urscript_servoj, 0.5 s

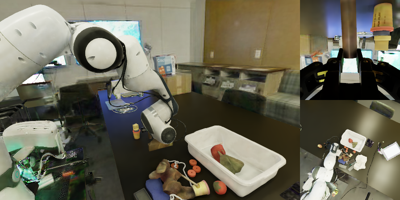R joints -2 58 18 -100 89 128 -157, 585 346 107, 10 94 -34, -99 10 -1, 24. Camera 290 -446 557, 35 88 -31, 92 -38 -6
servoj([-0.0405, 1.0138, 0.3181, -1.7464, 1.5591, 2.2308, -2.7349])
rq_move(185)

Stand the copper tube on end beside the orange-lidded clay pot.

servoj([-0.0444, 1.0318, 0.3137, -1.7204, 1.5423, 2.2146, -2.7166])
rq_move(255)
